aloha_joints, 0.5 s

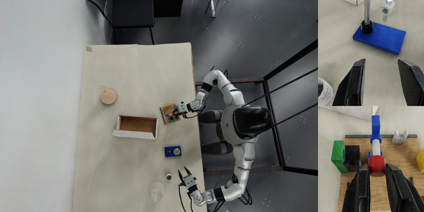R joints -25 -66 48 -30 76 16 -42, 295 -135 45, 82 14 -56, 17 -98 0, 16. L joints -29 71 -29 29 -52 -11 -67, 295 209 83, 30 -83 -47, -94 -35 2, 33. Camera 417 89 1143, -2 -25 -97, -100 10 0
[-0.512, 1.240, -0.513, 0.501, -0.902, -0.189, -1.177, 0.40, -0.443, -1.146, 0.836, -0.528, 1.327, 0.274, -0.733, 0.19]

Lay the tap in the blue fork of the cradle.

[-0.512, 1.240, -0.513, 0.501, -0.902, -0.189, -1.177, 0.40, -0.423, -1.094, 0.870, -0.453, 1.257, 0.239, -0.689, 0.02]
